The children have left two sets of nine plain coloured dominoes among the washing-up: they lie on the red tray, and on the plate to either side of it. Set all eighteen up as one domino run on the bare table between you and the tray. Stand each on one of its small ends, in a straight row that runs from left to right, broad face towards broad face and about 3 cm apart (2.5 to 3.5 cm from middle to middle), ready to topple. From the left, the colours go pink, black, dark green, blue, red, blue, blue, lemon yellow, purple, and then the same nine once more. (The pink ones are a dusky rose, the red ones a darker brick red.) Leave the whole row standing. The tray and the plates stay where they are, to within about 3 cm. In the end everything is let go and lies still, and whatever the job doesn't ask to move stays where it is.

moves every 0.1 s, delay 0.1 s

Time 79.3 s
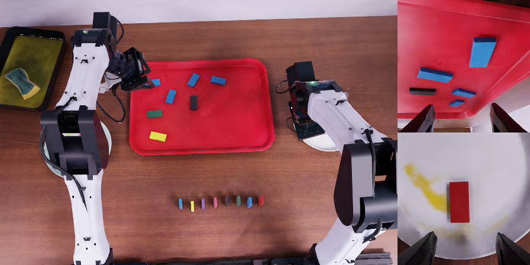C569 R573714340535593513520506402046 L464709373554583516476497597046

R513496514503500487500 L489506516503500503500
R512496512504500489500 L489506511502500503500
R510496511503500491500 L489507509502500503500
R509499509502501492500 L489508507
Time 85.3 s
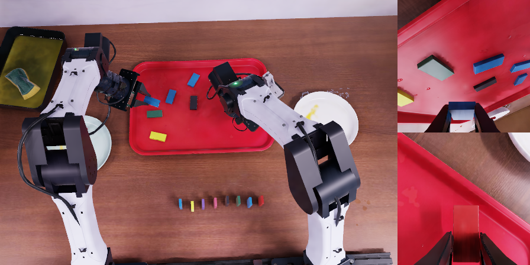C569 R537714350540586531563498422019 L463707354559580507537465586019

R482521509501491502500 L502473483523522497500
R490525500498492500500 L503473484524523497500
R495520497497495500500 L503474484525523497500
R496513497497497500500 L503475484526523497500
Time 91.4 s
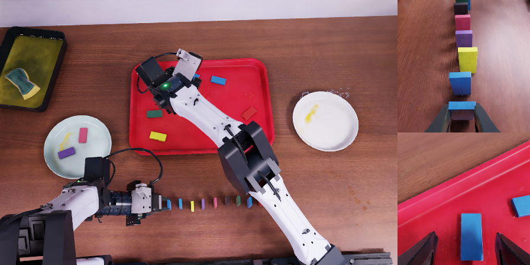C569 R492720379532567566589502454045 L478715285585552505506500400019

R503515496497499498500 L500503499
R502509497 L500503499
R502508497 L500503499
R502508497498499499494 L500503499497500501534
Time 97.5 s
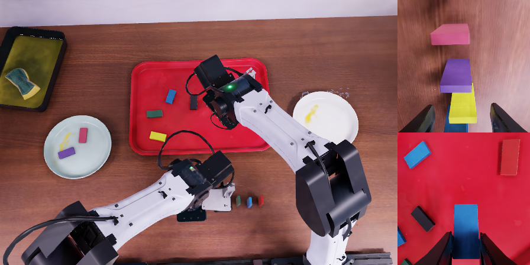C569 R514701347503593536565525429019 L494715285498600500506500400046

L500503500
L500503500
L500503500
L499503499
L498503498
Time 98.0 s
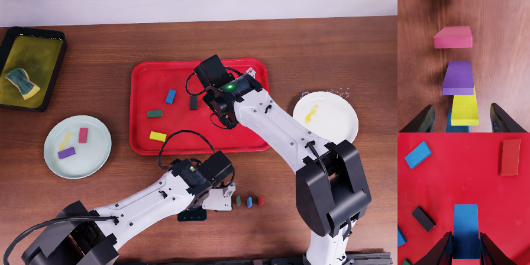C569 R514701347503593536565525429019 L494715285499600500506500400046

L498502498
L498502498
L498502498
L498502498
L498502498
L498502498
L498502498499500501494
L498502498499500501494
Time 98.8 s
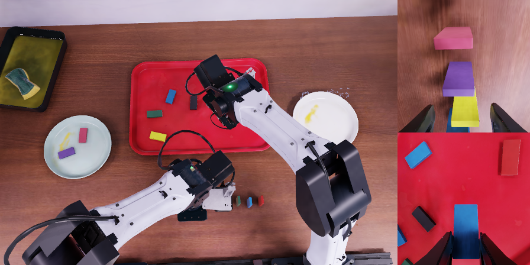C569 R514701347503593536565525429019 L494715285499600500506500400042

L499501499499500501488
L499500499499500500488
L499500499500500500493
hold
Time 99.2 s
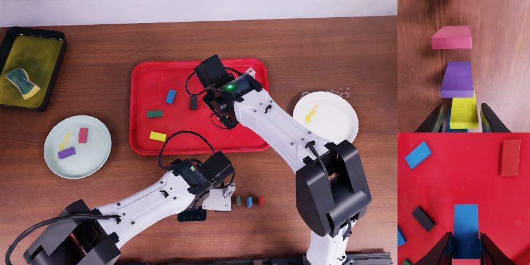C569 R514701347503593536565525429019 L494716285498600499506500400029

hold
hold
hold
L501498500500500500494
L500498500500500500494
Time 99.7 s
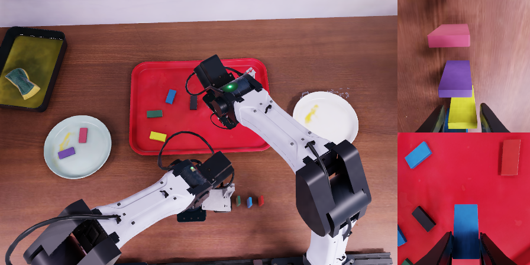C569 R514701347503593536565525429019 L494716285498600499506499400026

L501498501500500499488
L502498501500500499488
L501497504500500499489
L501496506501500499494
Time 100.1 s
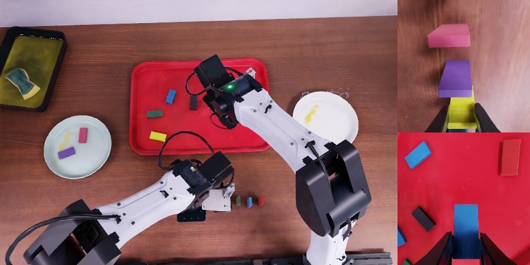C569 R514701347503593536565525429019 L494716285498600499506499400020

L502496507501500499494
L503496507501500499494
L503496507501500499504
L503496507
L503496507
L503496507
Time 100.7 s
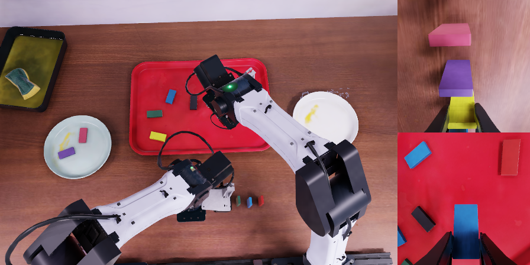C569 R514701347503593536565525429019 L493716285498600499506499400020

L504496506
L503497504
L501499502
hold
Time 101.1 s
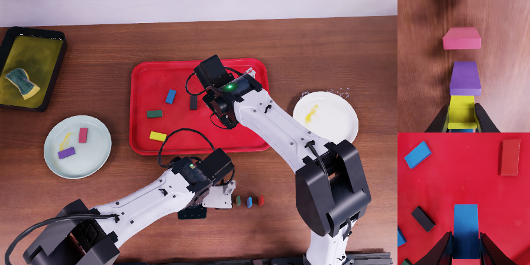C569 R514701347503593536565525429019 L494714287499600500506500400020

hold
hold
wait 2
L500500500500500500534
L500500500500500500534
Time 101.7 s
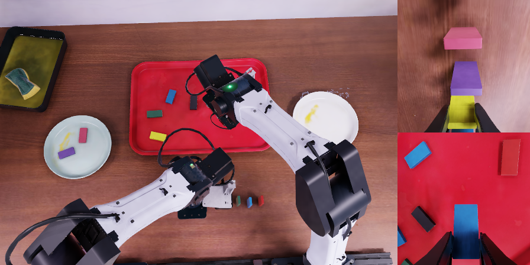C569 R514701347503593535565525429019 L494715287499600500506500400043

L500500500500500500519
hold
L499495500500499499500
L498489501
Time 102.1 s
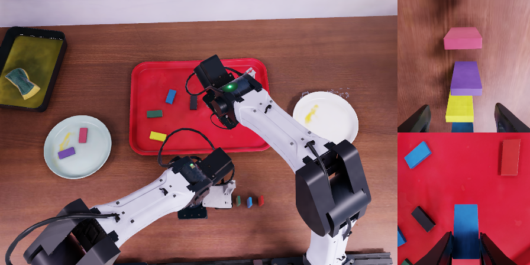C569 R514701347503593535565525429019 L494715287499600500506500400053

L493480504501498497500
L490472507503498494500
L481469512504497491500
L476469515505498490500
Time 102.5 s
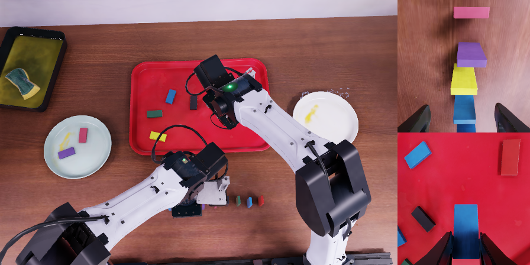C569 R514701347503593535565525429019 L489709289500600500511500401053

L472474514504499491500
L469481511503500492494
L467486510502501492494
L465489509502501493495
